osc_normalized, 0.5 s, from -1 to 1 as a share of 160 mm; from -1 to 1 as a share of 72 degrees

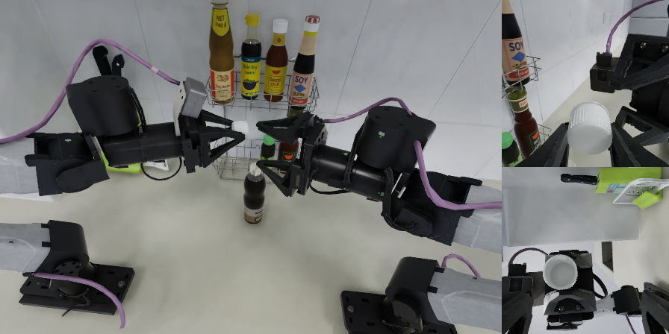R 158 -33 287, 39 92 -8, -5 -6 -100, 74. L 170 21 302, 38 -92 -2, -92 -38 0, 28. Camera -170 -30 548, 72 4 -69, 9 -100 4

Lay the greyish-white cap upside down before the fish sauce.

[0.001, 0.000, 0.001, -0.001, 0.000, -0.003, -0.63, -0.001, 0.003, -0.010, -0.001, 0.005, -0.001, 0.77]
